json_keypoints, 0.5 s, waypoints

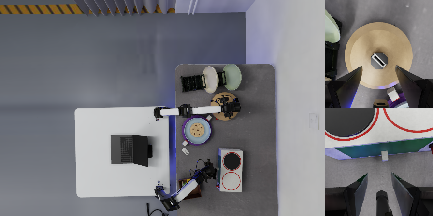R 385 -118 91, 53 0 -85, -13 -99 -8, 43. L 493 332 142, 23 7 -97, 27 -96 0, 63. Camera 63 333 2005, -1 0 -100, 100 -2 -1
{"right": {"points": [321.6, -118.0, 192.9, 389.5, -86.4, 94.0, 381.4, -148.7, 88.6]}, "left": {"points": [465.4, 324.1, 259.0, 504.2, 292.4, 142.3, 481.5, 372.2, 142.6]}}

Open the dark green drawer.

{"right": {"points": [340.3, -129.7, 177.4, 410.3, -102.1, 78.7, 407.2, -166.0, 79.3]}, "left": {"points": [465.4, 323.8, 258.9, 504.4, 291.8, 142.2, 481.4, 372.5, 142.5]}}
